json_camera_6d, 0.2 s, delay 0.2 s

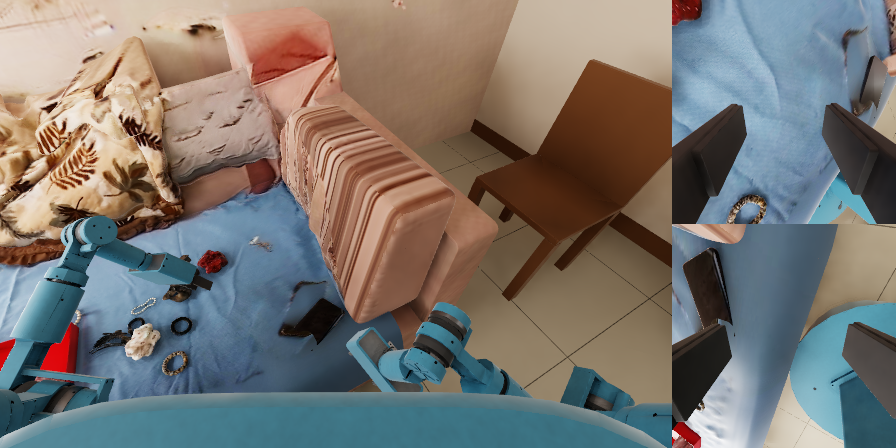R 67 315 714, -19 39 90, 64 74 -19, 72. L -364 163 856, 50 47 73, 85 -11 -52, 51. Base. Camera 859, 1 -68 -74
{"right": {"position": [0.067, 0.315, 0.714], "rotation": [0.740, -0.542, 0.398, 0.643, 0.742, -0.186], "gripper": 0.072}, "left": {"position": [-0.364, 0.163, 0.856], "rotation": [0.162, -0.876, 0.454, 0.848, -0.111, -0.518], "gripper": 0.051}, "base": [0.000, 0.000, 0.000]}

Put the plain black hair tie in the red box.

{"right": {"position": [0.067, 0.315, 0.714], "rotation": [0.741, -0.541, 0.398, 0.642, 0.743, -0.186], "gripper": 0.072}, "left": {"position": [-0.415, 0.214, 0.855], "rotation": [-0.237, -0.729, 0.642, 0.940, -0.339, -0.039], "gripper": 0.030}, "base": [0.000, 0.000, 0.000]}
